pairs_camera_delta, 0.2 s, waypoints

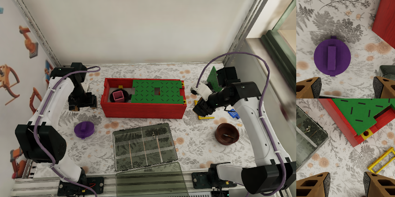R 217 33 747, -40 23 89, 60 -66 45, 39. L -294 46 808, -4 53 85, 99 -12 12, 61. Camera 879, 1 -54 -84

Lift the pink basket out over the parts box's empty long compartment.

R: position x=-1 y=+0 z=+0 rotation rx=-0.1 ry=+0.2 rz=-0.1 grip=+1 | L: position x=+46 y=-54 z=-9 rotation rx=+9.4 ry=-3.7 rz=-3.9 grip=+1
